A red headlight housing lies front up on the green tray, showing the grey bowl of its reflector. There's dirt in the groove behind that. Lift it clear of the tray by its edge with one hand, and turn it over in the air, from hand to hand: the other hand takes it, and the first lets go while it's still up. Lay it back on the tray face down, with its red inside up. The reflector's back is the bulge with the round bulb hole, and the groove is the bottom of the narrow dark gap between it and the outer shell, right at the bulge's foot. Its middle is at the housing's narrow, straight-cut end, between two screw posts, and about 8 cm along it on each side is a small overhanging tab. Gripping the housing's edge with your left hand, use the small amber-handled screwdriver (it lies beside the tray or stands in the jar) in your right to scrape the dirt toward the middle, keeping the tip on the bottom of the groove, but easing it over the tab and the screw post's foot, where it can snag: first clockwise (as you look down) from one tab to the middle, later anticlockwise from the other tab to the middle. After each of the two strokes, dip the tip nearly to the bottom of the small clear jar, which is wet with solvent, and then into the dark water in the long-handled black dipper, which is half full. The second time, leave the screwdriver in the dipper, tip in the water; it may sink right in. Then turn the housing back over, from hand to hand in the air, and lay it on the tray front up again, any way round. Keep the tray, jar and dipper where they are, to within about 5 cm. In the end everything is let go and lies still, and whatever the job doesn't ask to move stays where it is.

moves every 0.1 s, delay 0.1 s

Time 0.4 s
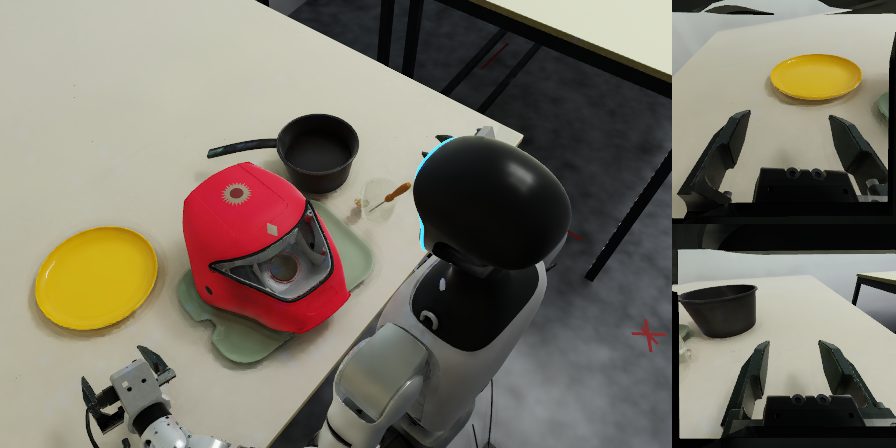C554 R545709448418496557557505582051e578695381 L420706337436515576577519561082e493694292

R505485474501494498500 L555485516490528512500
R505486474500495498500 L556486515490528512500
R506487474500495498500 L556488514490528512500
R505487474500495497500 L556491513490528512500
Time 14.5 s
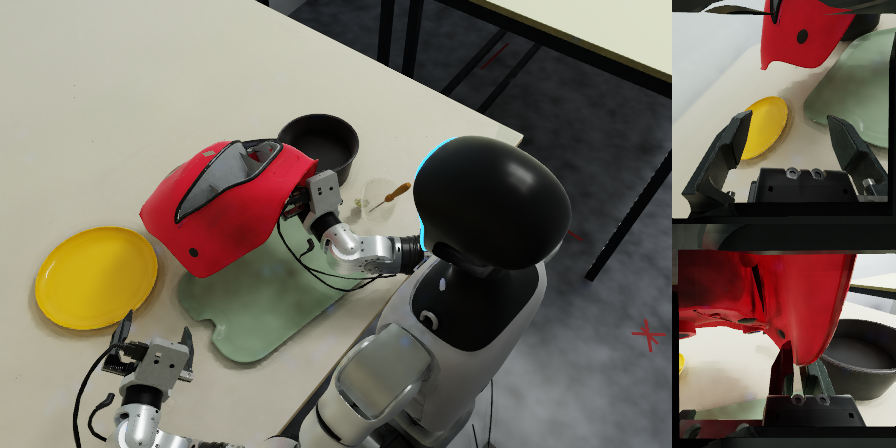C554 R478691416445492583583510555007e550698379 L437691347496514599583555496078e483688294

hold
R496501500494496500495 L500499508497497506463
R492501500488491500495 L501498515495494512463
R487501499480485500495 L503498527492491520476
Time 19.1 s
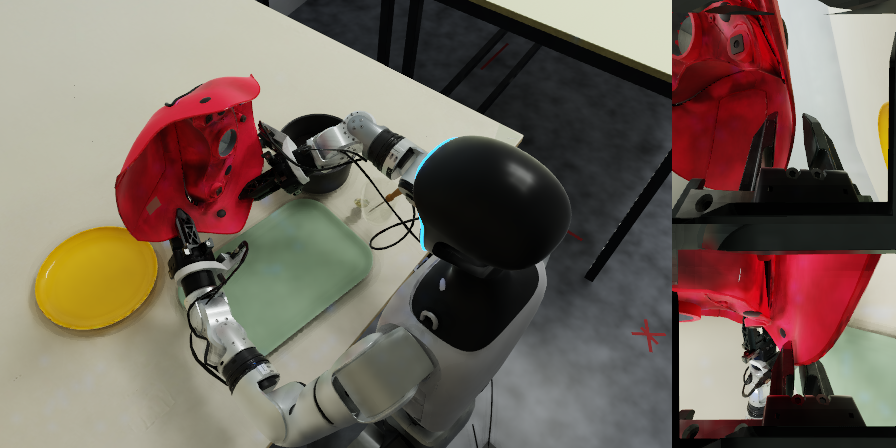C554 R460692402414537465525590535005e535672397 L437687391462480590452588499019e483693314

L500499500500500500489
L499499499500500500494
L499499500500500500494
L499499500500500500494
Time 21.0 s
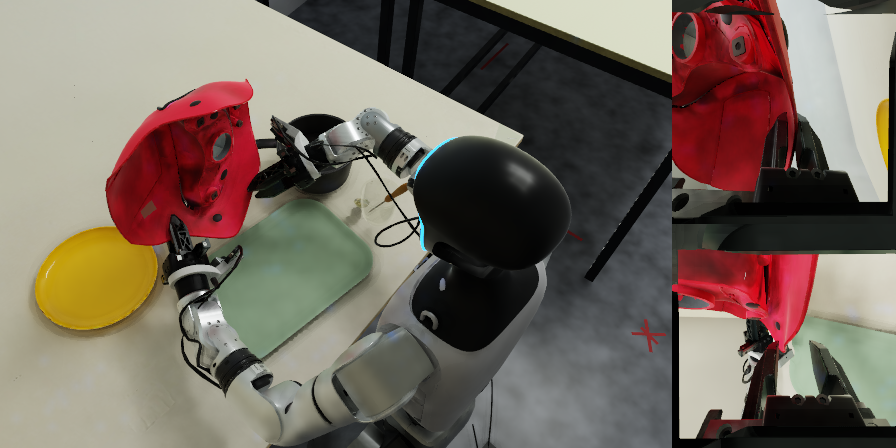C554 R466692406413537467525590535032e540675399 L434690389464484592452588497007e481691313

R532482510511502514500 L514499468478518487494
R531482510512503513500 L519494470478520485494
R530483510512504513500e526517494 L519493469478519485494
R530484510511504513500e525515493 L518495468477517484494
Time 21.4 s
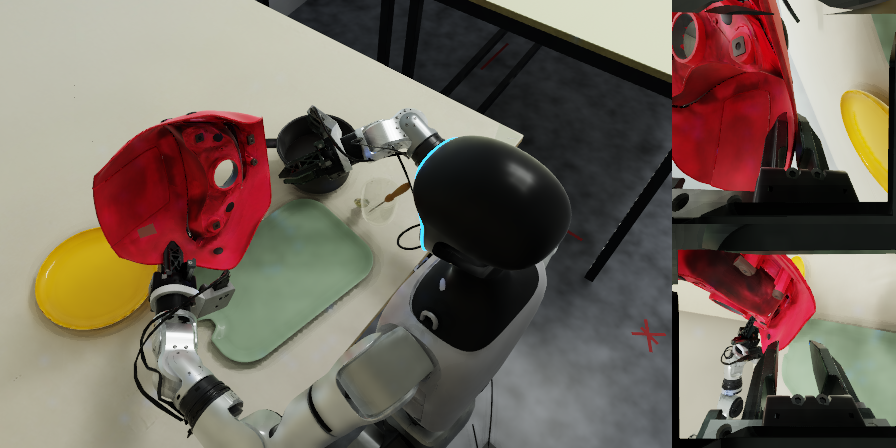C554 R478688410408528474514588544032e552682399 L437691378482516597461590478007e475683302

R530484512512505512500 L521495470478515483494
R530486510512505511500 L522497471476512482494
R528485508512505510500 L528500476475509482494
R527484507512506509500 L531500480474506482494
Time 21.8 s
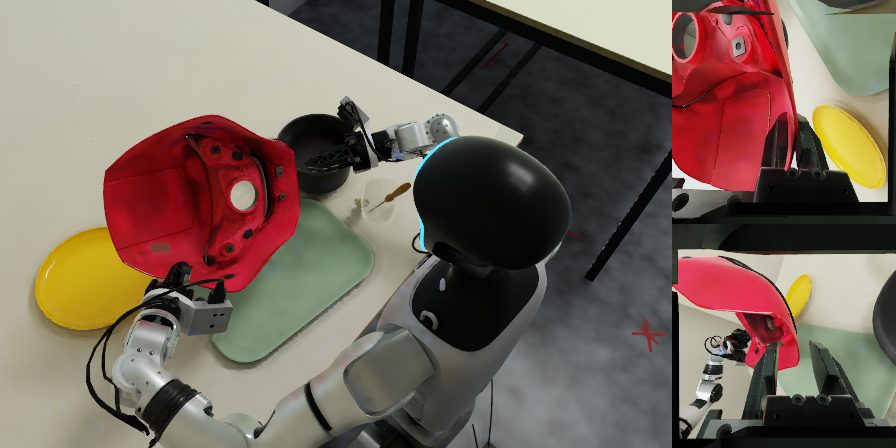C554 R488683413403517481504584554032e561687396 L444690368504546589470585457007e470671297

R525483505511506508500 L535499486474503482494
R524483503510506507500 L538500490473501482494
R523482503510506507500 L538501491472500482494
R523483502510505507500 L537503490471499482494
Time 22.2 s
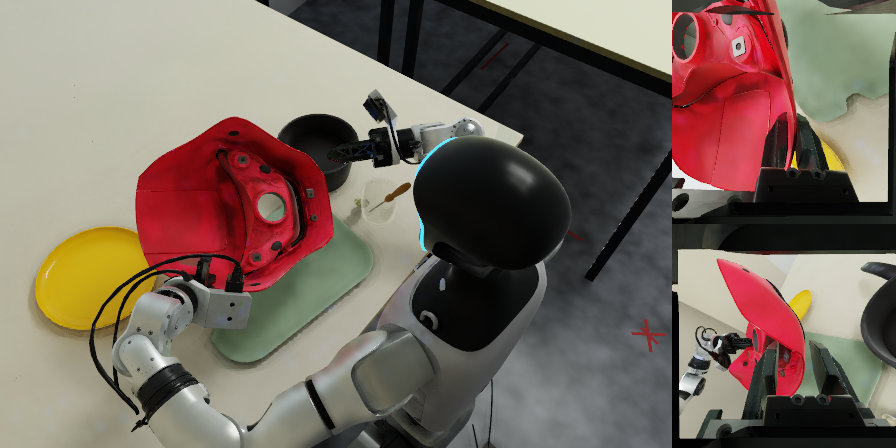C554 R496678414401509488500577564032e568689393 L456691363518571568482570431007e469663296

R522485502509505507500 L535510490473499483494
R522487503509505506500 L531518489473498485494
R515492504506504503500 L518527492483498491494
R508496504503503501500 L507531496492498495494
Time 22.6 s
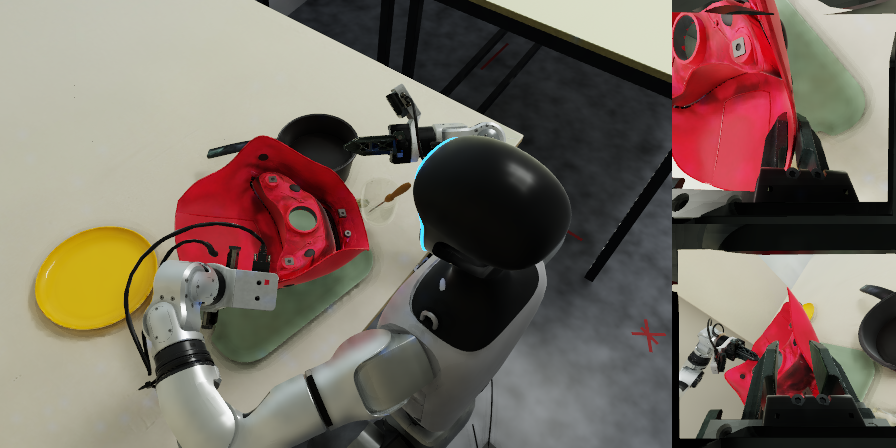C554 R503672414400501493496570571032e573690391 L469695361533585542492547412007e467661299

R503501503 L497526498
R503502502 L494520499
R502503502 L493509500
R502503503 L494504500
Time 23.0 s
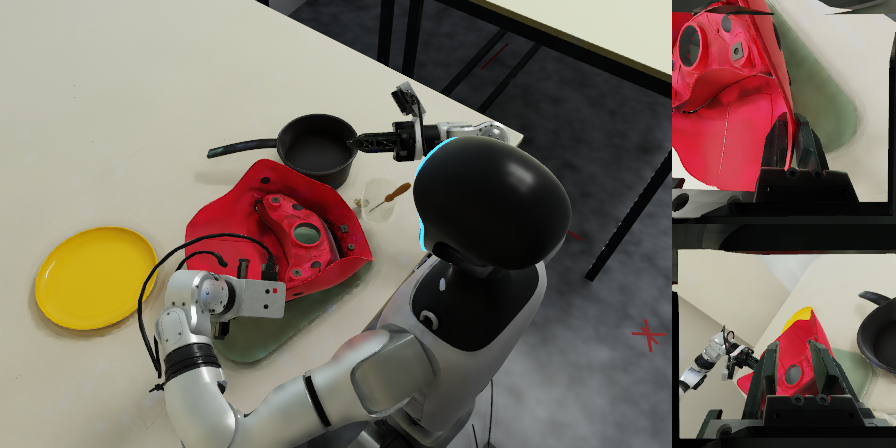C554 R504671414400500494496569572032e574690390 L471703360535585539494543410008e468665300

R502502502 L495500500
R501502501 L495500499e499496499
R501501501 L495500499
L495499499
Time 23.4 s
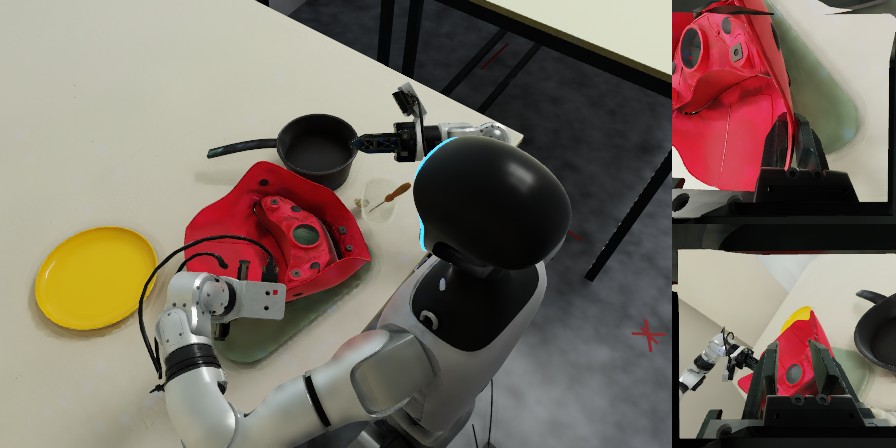C554 R504672414400501495497569572032e575690390 L470704360535586539494543410008e468665300

L497498501
L497498501
L498498501
L500498501
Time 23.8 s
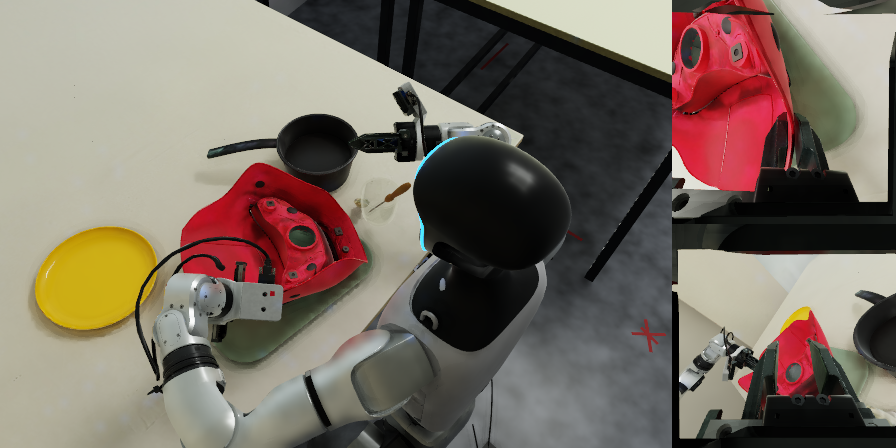C554 R504672414400501495497569572032e575690390 L469704360534586539495543410008e468664300

hold
hold
hold
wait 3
R514506500507503500500 L499501500499500501522
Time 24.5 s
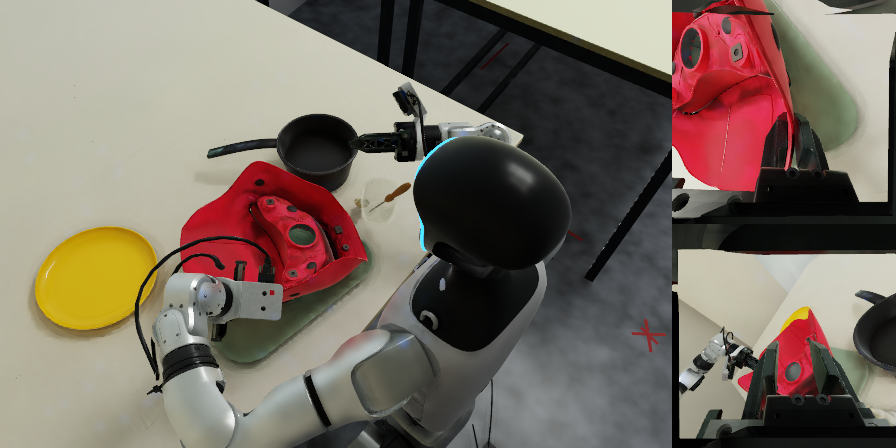C554 R504672414400501495497569572032e576690389 L469704360534585539495544410008e467664300

R528512500513505501500 L499501499498500501522
R545519501523509502500 L497505496494499502516
R555520502529510504500 L497509494491499503500
R554525500533511504500 L498508495492499503500
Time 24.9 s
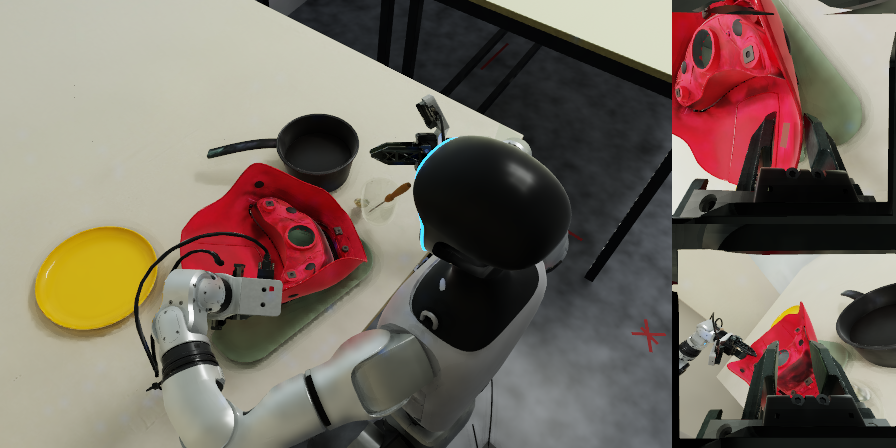C554 R516678414400500501501559581032e583692381 L469703361533585540495544410028e467664300

R548528499535511504500 L498508495493499503500
R537536496536512503500 L498508495494500502500
R531544495535512502500 L498507495495500501500
R521543492530510500500 L499506496496500501500
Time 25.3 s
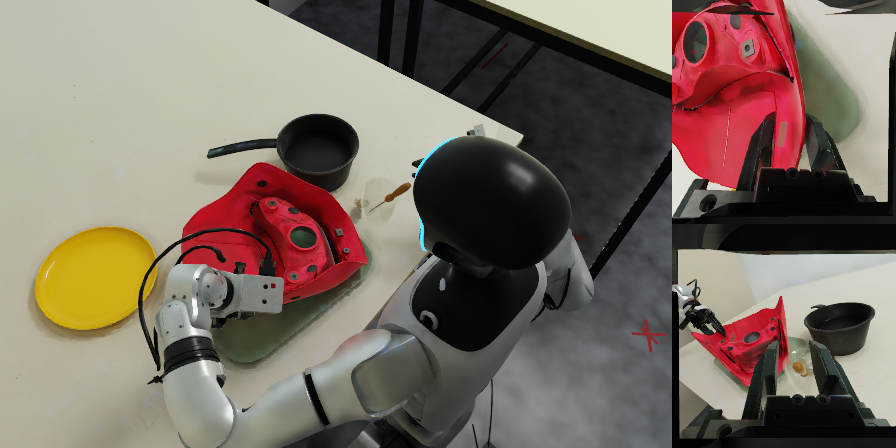C554 R532688414402489515512524596032e588696364 L469703361531588537495540409028e467664301

R515540491524507498500 L498506495497499501500
R508525493514504498500 L498505496
R504514496506502498500e501500498 L500503497e499495500
R501506497e505498499 Le499495501
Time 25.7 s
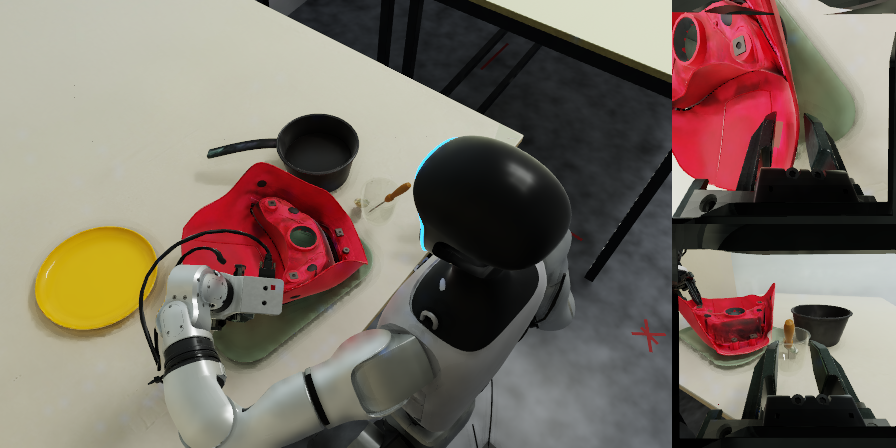C554 R537699412403484520520499598032e582699359 L468704360530589535495538408028e467664301

R499504497
R499503497 L502500501
R499503497 L501499501
R499502498
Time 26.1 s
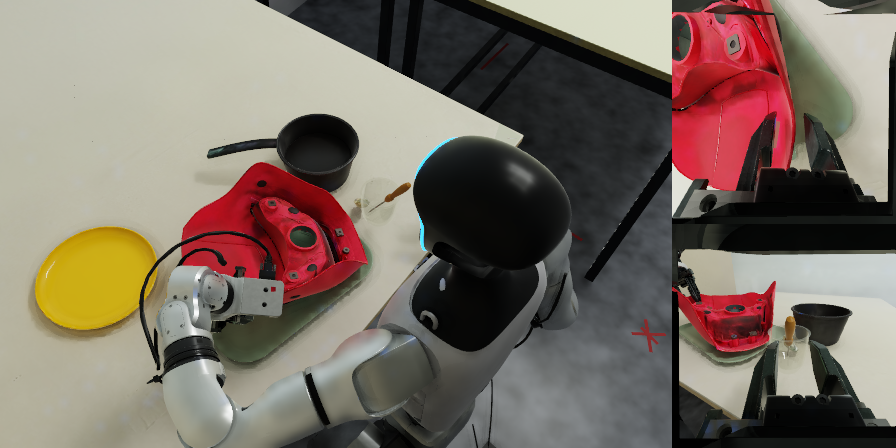C554 R538699412403484519520498598032e583699359 L468705359530589534495537407028e467663301

R499501499
hold
hold
hold
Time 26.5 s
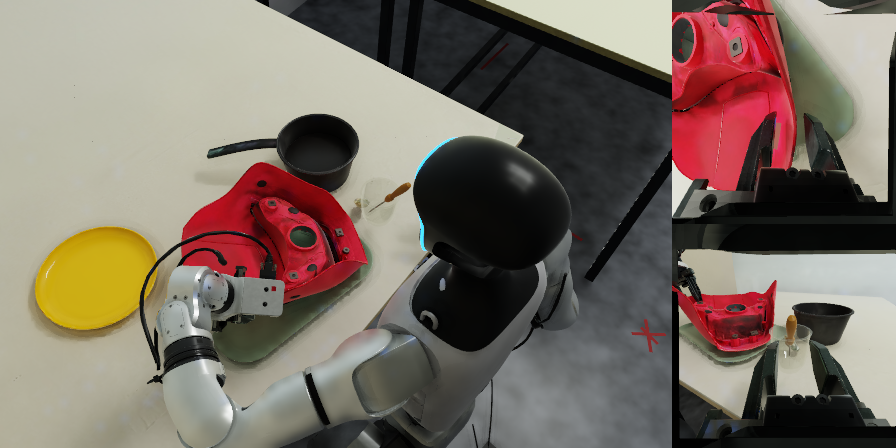C554 R537700412403484519520499598032e583699359 L469705360531589534495537407028e467663301

R487497502
R474494505500499499500
R467494505
R467495506
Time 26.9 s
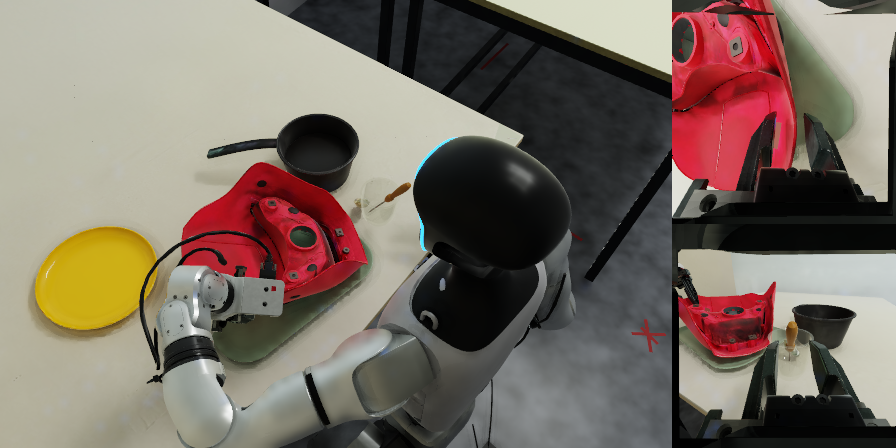C554 R532698413403485519520499598032e582700359 L469705360531589534495537407028e467663301

R479498503499500499494
R489499501499500499494
R496500500
hold
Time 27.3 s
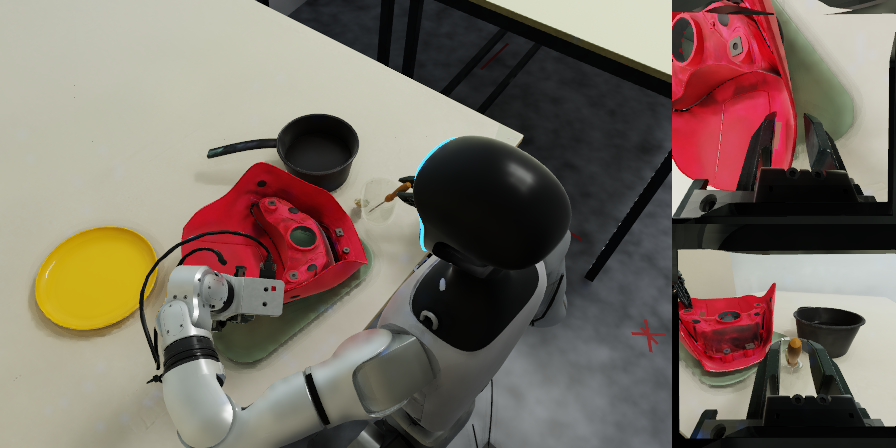C554 R526698414403486519520499598027e579701361 L469705360531589534495537407028e467663301

hold
hold
R499500500500499500474
R499499500500499500474
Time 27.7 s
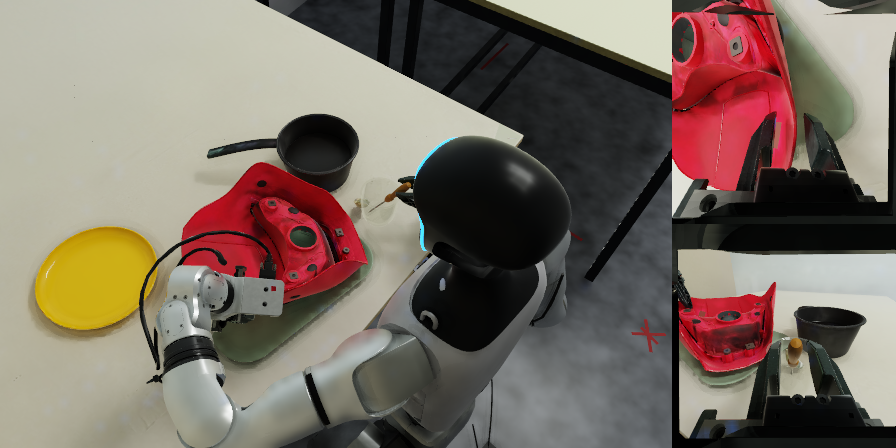C554 R526698414403486519520499598020e579701361 L469705360530589534495537407028e467663301

R500500500500500500487
R500500500500500500487
R500500500500500500487
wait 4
R502484500501498500490 L501500499499500500472
R504469500502495499490 L503500498499500500472
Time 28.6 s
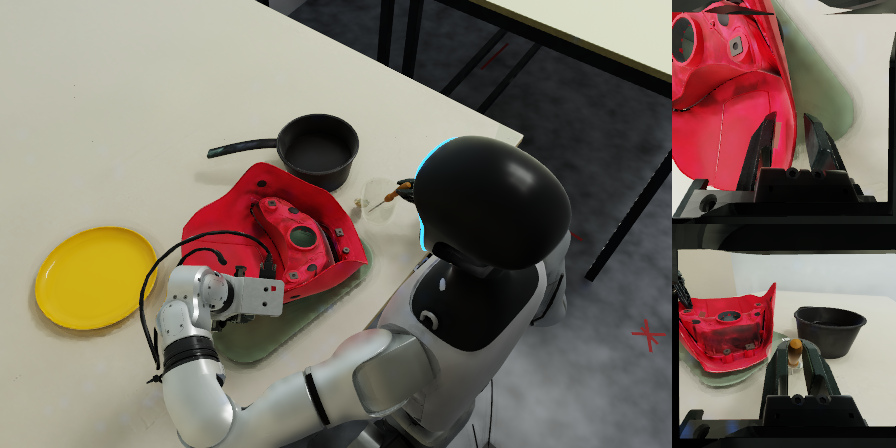C554 R525697414403486519519499598014e580700362 L469705360530589534495537407022e467663301

R508453499504491499490 L502500498499500500486
R511448499504488499490 L502500499500500500494
R501451496504484498490 L502500499500501500494
R489455493505481497490 L502501499500501500494
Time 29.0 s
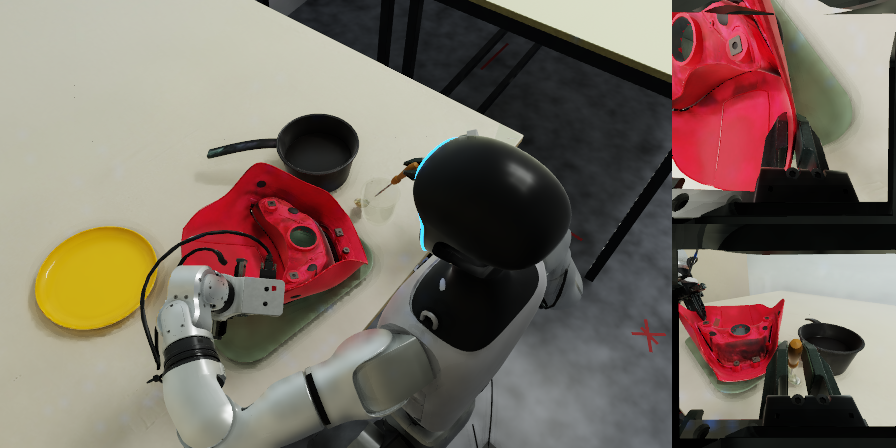C554 R527683414401489506507494600014e585696368 L469704359530589534495537407007e467662301

R466471487506479497490
R449485483506477496490
R441502482505477495490e470492539
R443512485505479493490e466491535
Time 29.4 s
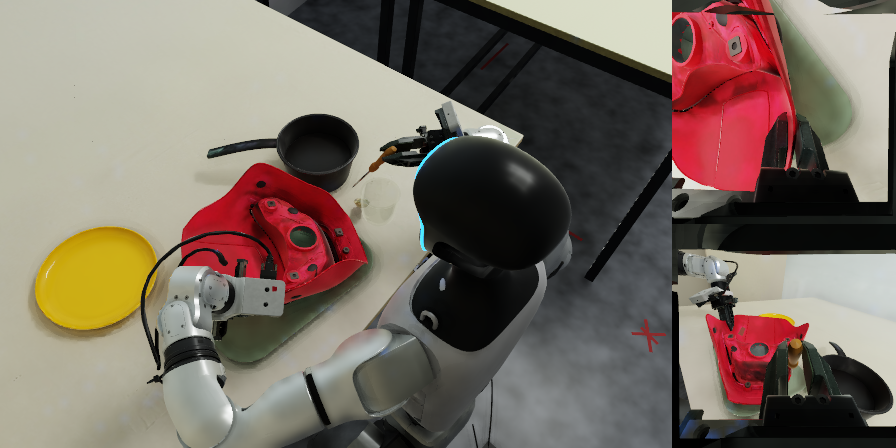C554 R517672409402492481482486597014e583693381 L469705359530589534495537407007e467662301

R464528491503487495490
R483540496501494497490
R497530500
R499512502
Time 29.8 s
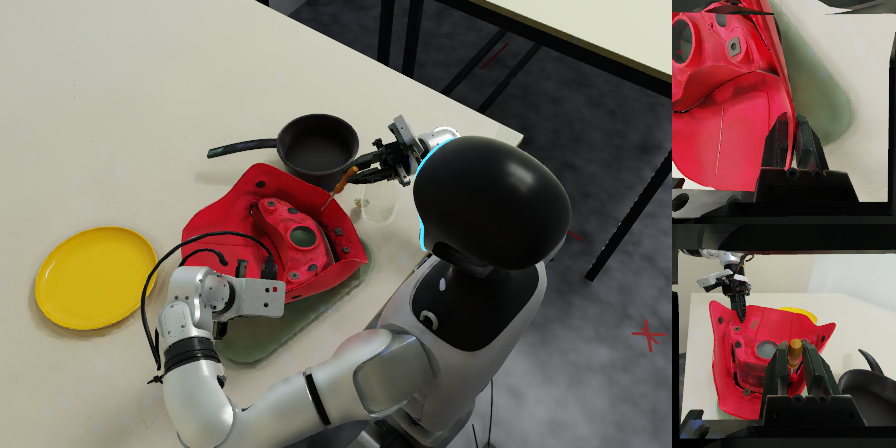C554 R502681404408499462463484591014e574692388 L469705359530589534495537407007e467662300

hold
R500498502
R500498502
R500497502
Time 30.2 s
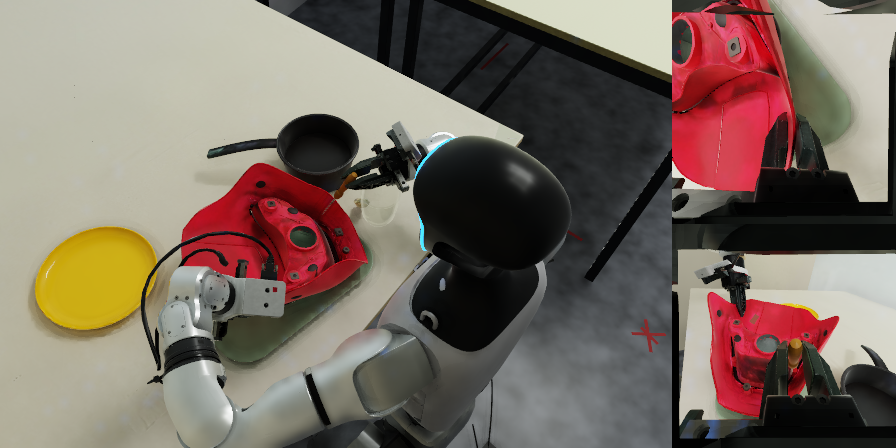C554 R502684404408500462462484591014e574693387 L469705359530589534495537407007e467662300

R500498502
R500498502
R500498502
hold
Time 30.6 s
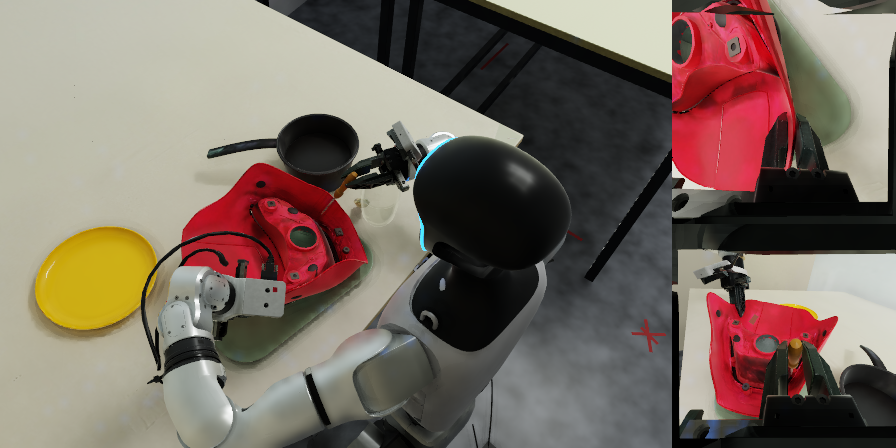C554 R502683404407499462463483591014e573693387 L469705359530589534495537407007e467662300

hold
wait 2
R499502500
R497505500
R497507500500500499490
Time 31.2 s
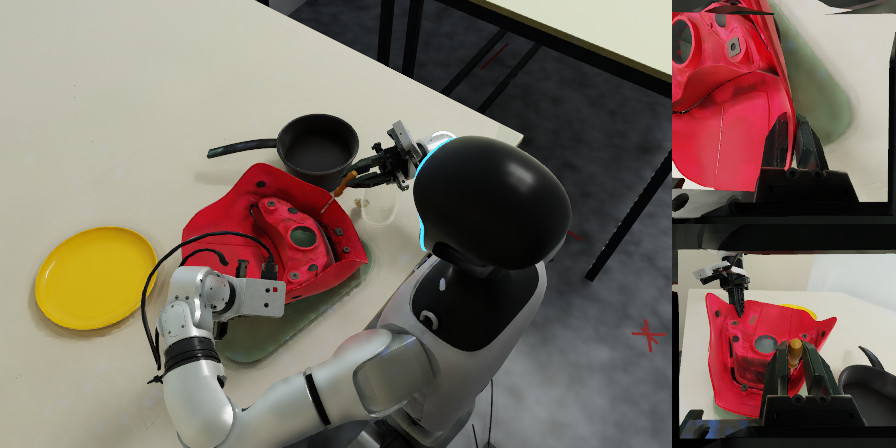C554 R502683405407499463463483591014e573693388 L469705359530589534494537407007e467662300

R496508499
R496508499
R496508499499499499490
R496508499
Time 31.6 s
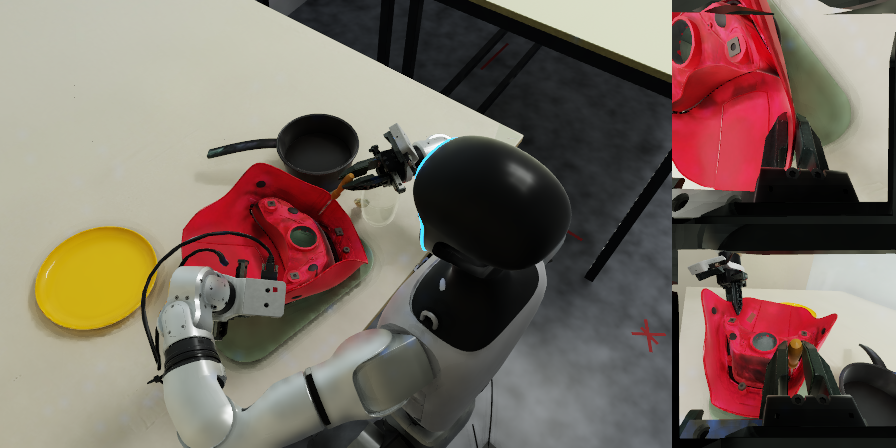C554 R501685405407499463463483592014e572693387 L469705359530589534494537407007e467662300

R495509499499498498490
R495508499
R496509499
R496509499
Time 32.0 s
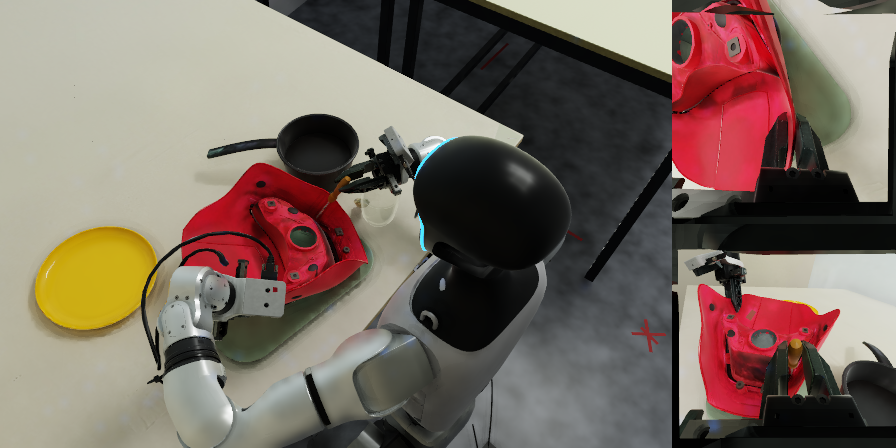C554 R500688405408500462462484591014e570694388 L469705359530589534494537407007e467662300

R496508499
R495507498
R495506498
R494505498e499498503
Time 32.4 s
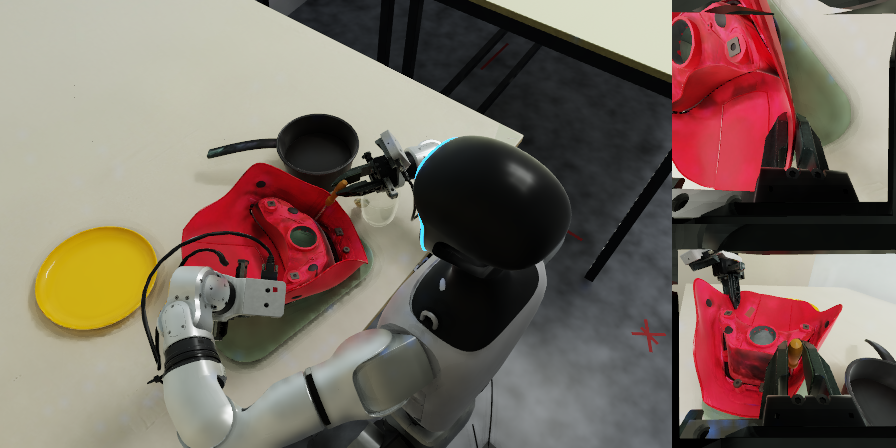C554 R498690405408500462462485591014e569694388 L469705359530589534494537407007e467662300

R494505498
R494504497
R494503498
R494504498
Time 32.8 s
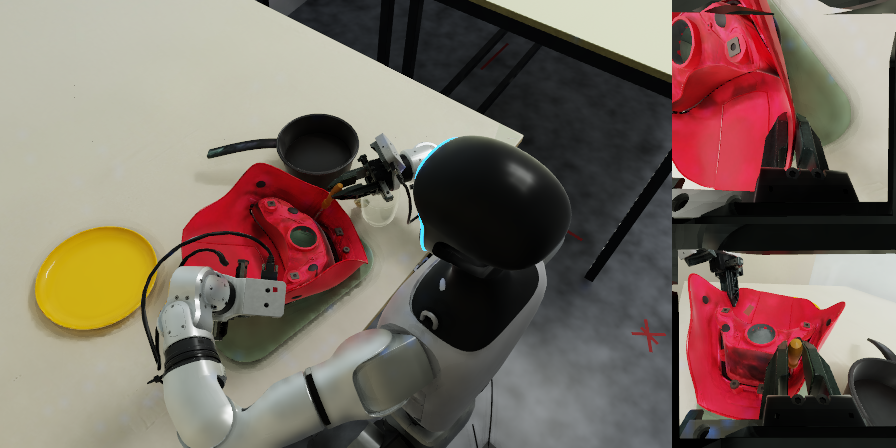C554 R497692405408501462462484591014e568694388 L469705359530589534494537407007e467662300

R495505499
R496506498
R496506498
R496507498
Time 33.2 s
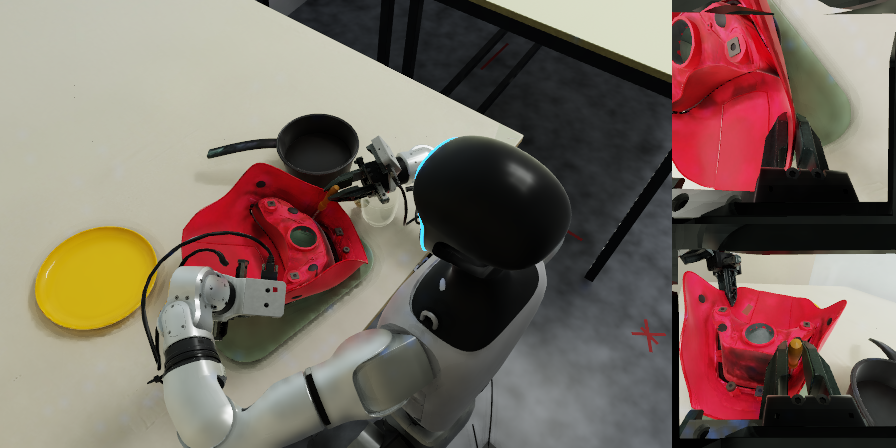C554 R495693405408500462462484591014e567694388 L469705359530589534495537407007e467662300

R496507498
R500500500500500500490
R500500500
hold
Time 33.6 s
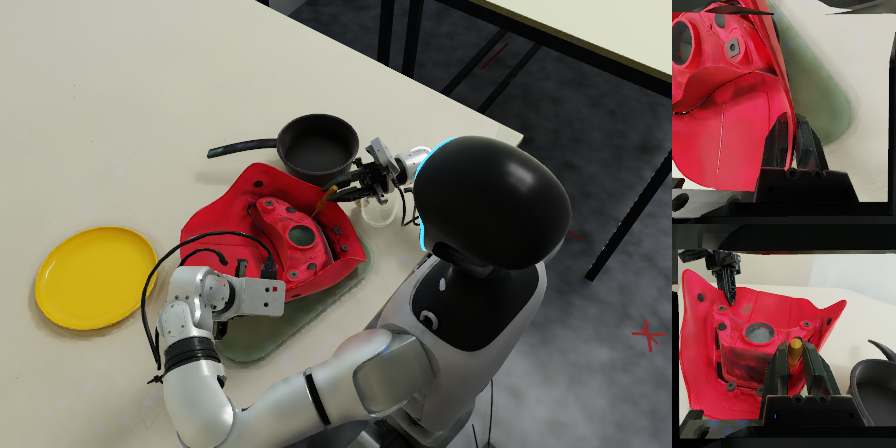C554 R495693405408499462462483591014e566694388 L469705359530589534495537407007e467662300

hold
hold
R503501499501499498490
R506501499501497496490
R507502496503498495490
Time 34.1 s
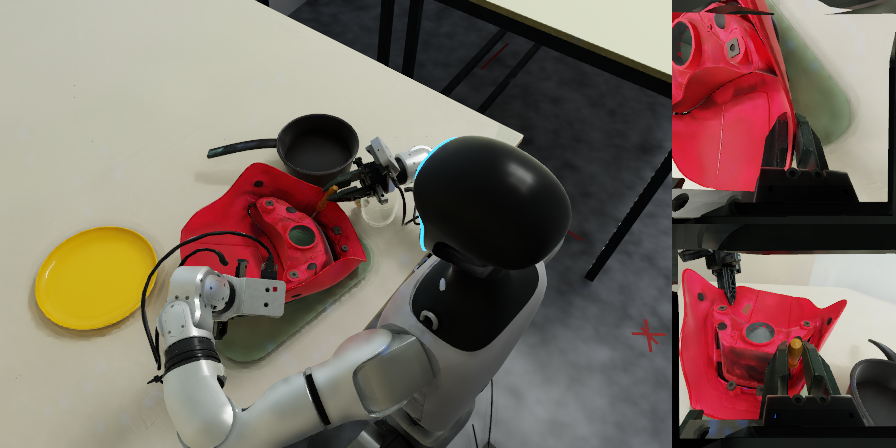C554 R495693405408500461462483591014e566694388 L469705359530589534495537407007e467662300

R506503494505498494490
R504502494505499496490
R503502494505499496490
R504502493505500495490
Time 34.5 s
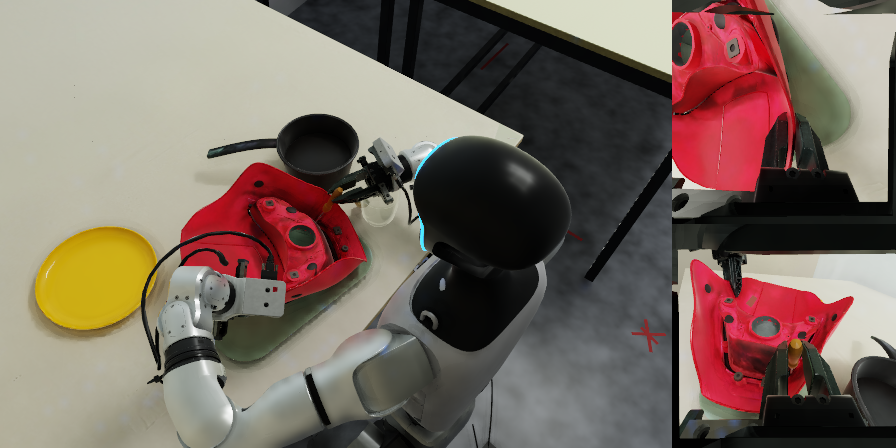C554 R497694404409507460459481589014e569693389 L469705359530589534495537407007e467662300

R504503493505500495490
R503503492505500495490
R502503492505500494490
R502503492505501494490
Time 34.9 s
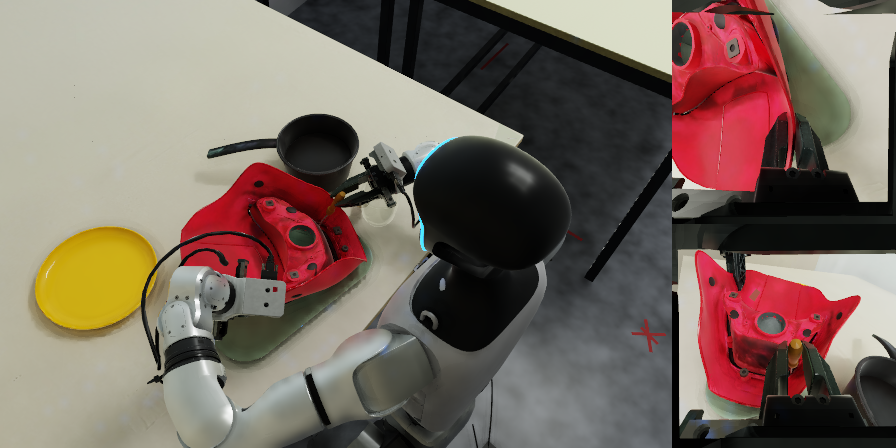C554 R498694402409514461459477588014e572693388 L469705359530589534495537407007e467662300

R502502492504501494490
R502502491504501494490
R501502492504501494490
R501502491503501495490
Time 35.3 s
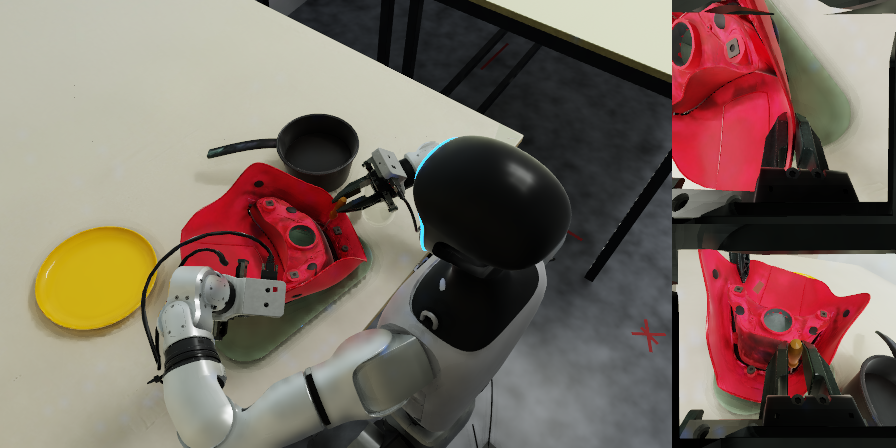C554 R499695399410522463458475587014e575692388 L469705359530589534495537407007e467662300

R501502491503501495490
R501502491503501495490
R501501492502501495490
R501502492502501495490
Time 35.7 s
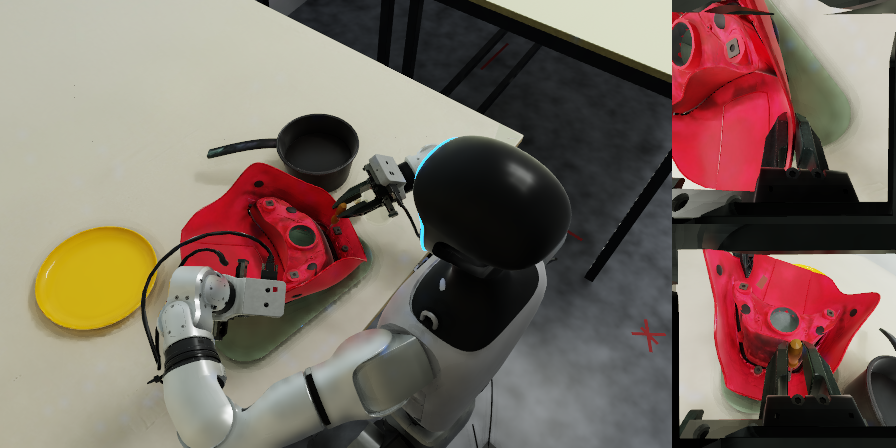C554 R499695397411528465458474587014e577691388 L469705359530589534495537407007e467662300

R501502492502501496490
R501502492501501497490
R502502492501501497490
R502502492500501497490
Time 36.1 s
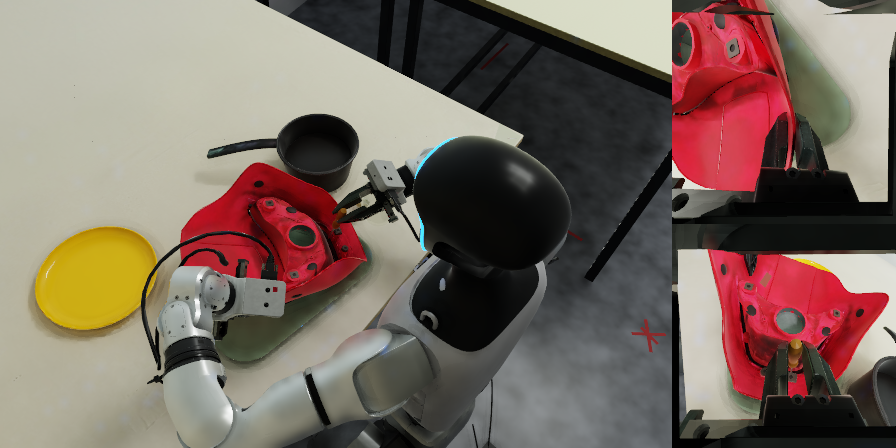C554 R499695394411532467458474587014e578691388 L469705359530589534495537407007e467662300

R503502492500501497490
R503502492e507496500
R503501493
R503501491498501498490
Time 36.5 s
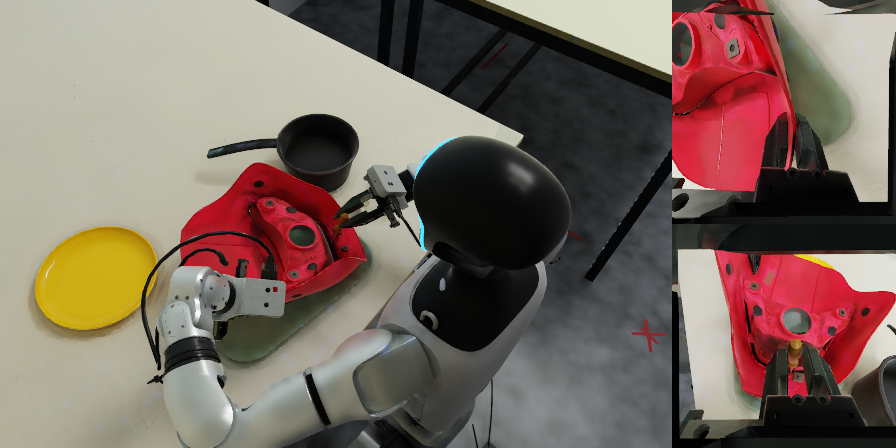C554 R500695392412535468458475587014e580690387 L469705359530589534495537407007e467662300

R503501490496501498490
R503500491497501498490
R502500492497501498490
R502500492497501498490
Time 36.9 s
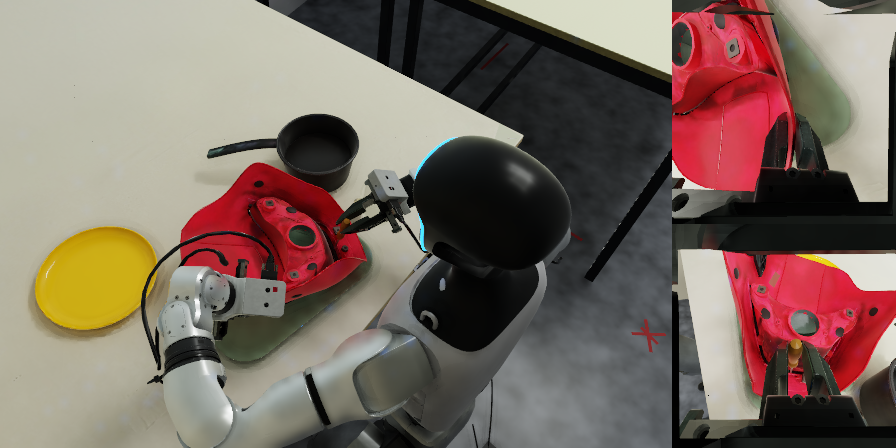C554 R501695389412536468459478588014e581690387 L469705359530589534495537407007e467662300

R503500493497501498490
R502500495498501499490
R502500498
hold
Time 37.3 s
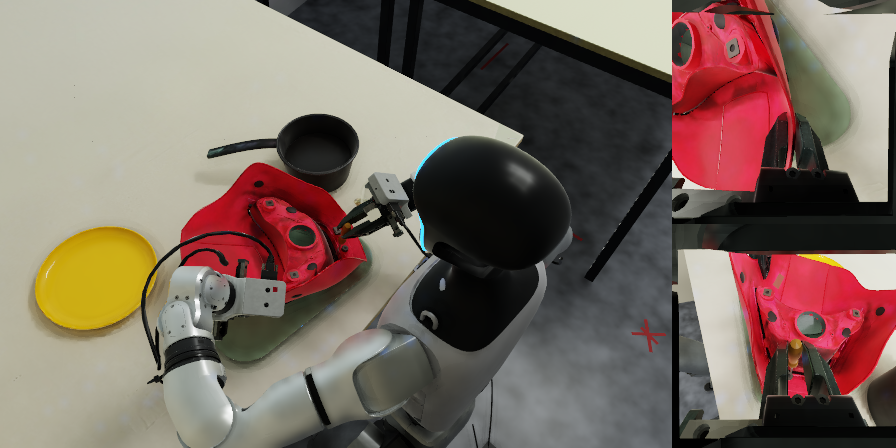C554 R501695387413536468459480589014e582690386 L469705359530589534495537407007e467662300

hold
hold
hold
hold
hold
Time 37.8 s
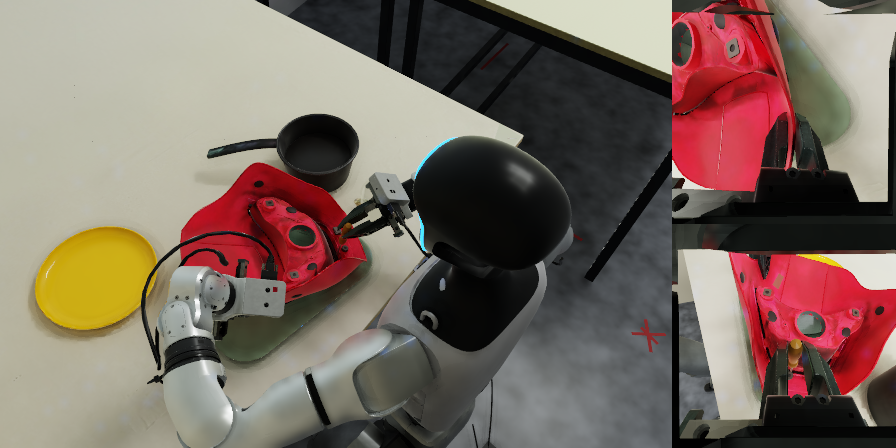C554 R501695387412536468459480589014e582689386 L469705359530589534495537407007e467662300

hold
R500490500500498499490
R500479500500497499490
R500462500501495499490
R501454501500494498490
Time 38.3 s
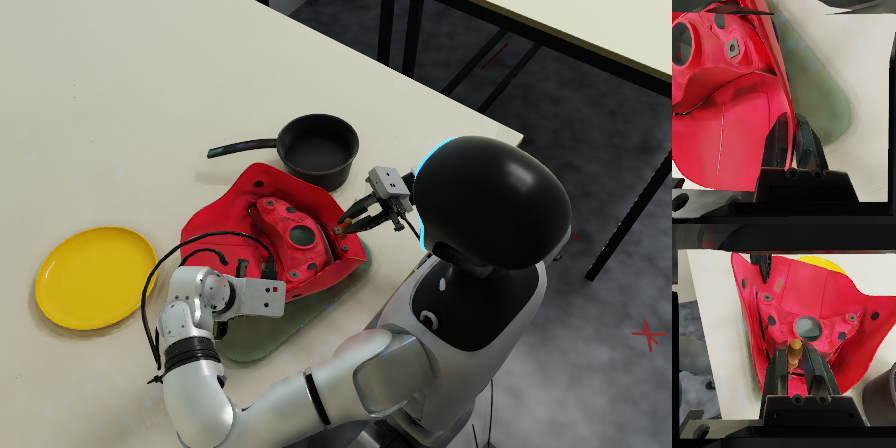C554 R501690387414537466457480588014e581687389 L469705359530589534495537407007e467662300

R511459519497499494490
R521469535493505489490
R529477552491511486490
R530478557491512487490
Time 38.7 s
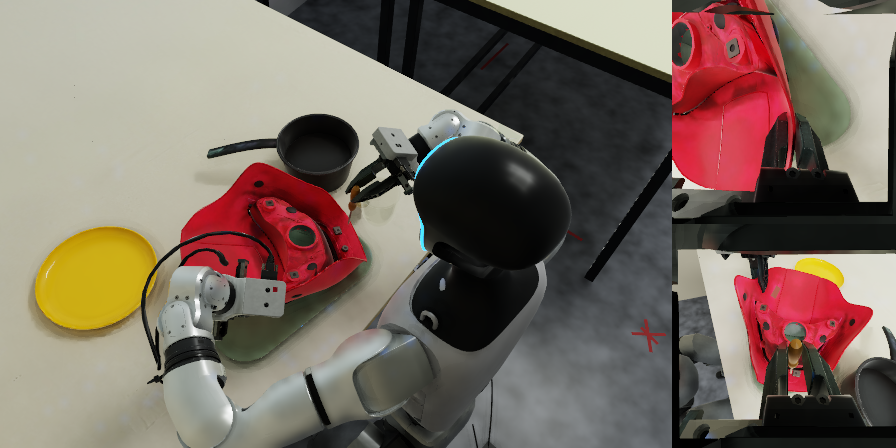C554 R506677394418545465455486588014e579678397 L469705359530589534495537407007e467662300

R526492552491511489490
R521505545493510492490
R512525527496506495490
R506537514499504498490e508510492
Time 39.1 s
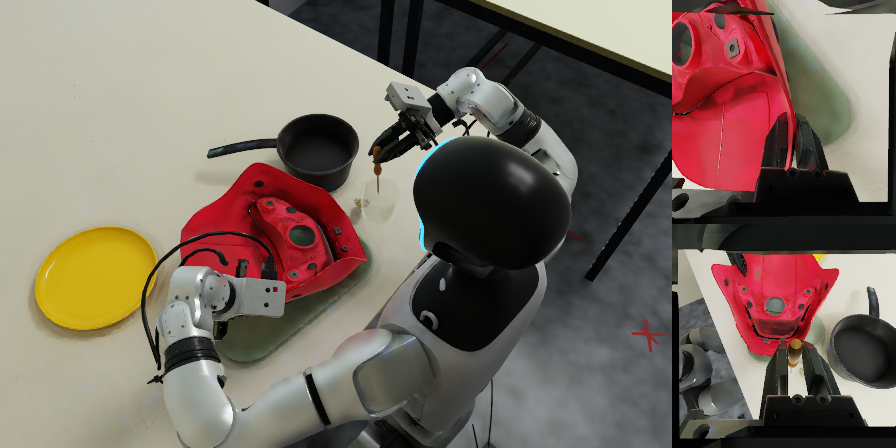C554 R514676410421552469464501593014e582670400 L469705359530589534495537407007e467662300

R502542505e507516490
R500539504
R498529504
R499522505
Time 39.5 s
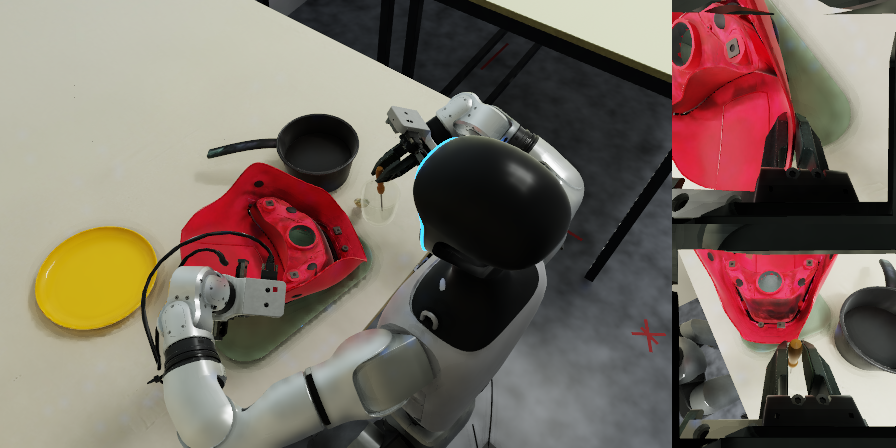C554 R515691411421553469465503594014e584675396 L469705359530589534495537407007e467662300

R499511505
R500504504
R500500503
R500499503
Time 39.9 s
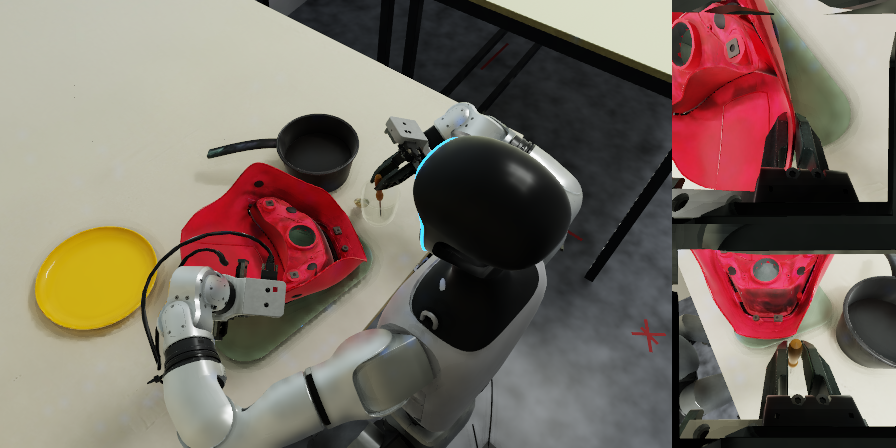C554 R515695412421553470466502594014e584677395 L469705359530589534495537407007e467662300

R500499503
R500499503
R500499503
R499499502
hold
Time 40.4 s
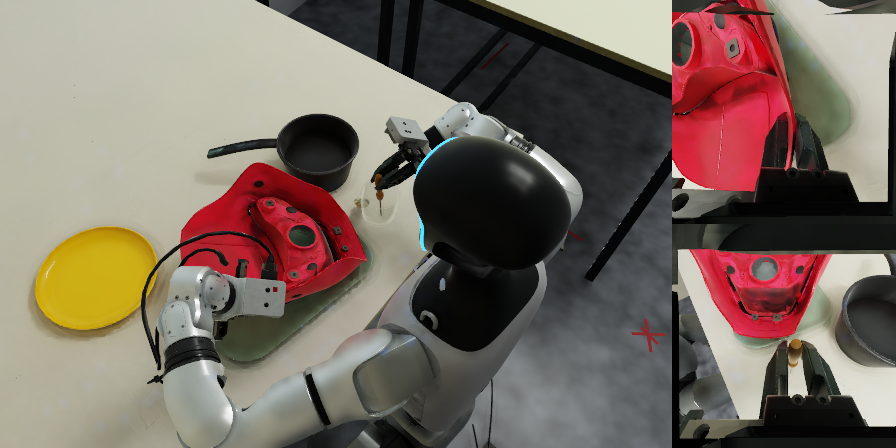C554 R515696412421553470466502594014e584677395 L469705359530589534495537407007e467662300

hold
hold
hold
R500487500
R500475500
